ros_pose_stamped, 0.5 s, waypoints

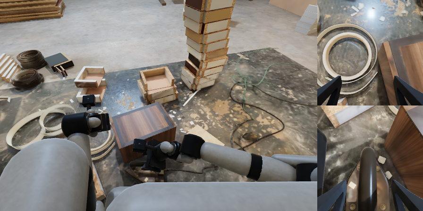R 340 119 131, 3 63 -77, 100 -3 2, 60. L 471 319 208, 61 12 -78, 19 -98 0, 68. Base. Camera 65 61 740, 69 0 -72, 0 -100 -1
right_pose: {position: {x: 0.3403, y: 0.1194, z: 0.1307}, orientation: {x: -0.673, y: -0.658, z: -0.247, w: 0.229}}
right_gripper: {position: 0.0596}
left_pose: {position: {x: 0.4712, y: 0.3195, z: 0.2079}, orientation: {x: -0.939, y: -0.092, z: -0.330, w: 0.033}}
left_gripper: {position: 0.0681}
base: {forward: 0.0000, left: 0.0000, turn_left: 0.000}

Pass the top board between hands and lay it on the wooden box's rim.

right_pose: {position: {x: 0.3401, y: 0.1066, z: 0.1872}, orientation: {x: -0.673, y: -0.656, z: -0.251, w: 0.230}}
left_pose: {position: {x: 0.4779, y: 0.2838, z: 0.2040}, orientation: {x: -0.944, y: -0.053, z: -0.326, w: 0.012}}
left_gripper: {position: 0.0697}
base: {forward: 0.0000, left: 0.0000, turn_left: 0.001}
